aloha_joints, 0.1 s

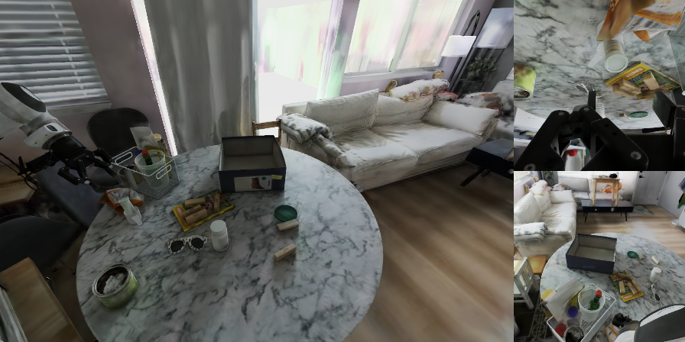R joints 0 9 44 -133 -47 109 145, 407 193 163, 21 -62 -76, 95 31 1, 65. Camera 239 -525 582, 68 47 -57, 57 -82 0
[0.007, 0.158, 0.765, -2.314, -0.822, 1.911, 2.532, 0.73]

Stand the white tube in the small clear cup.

[0.002, 0.162, 0.763, -2.311, -0.810, 1.909, 2.510, 0.73]
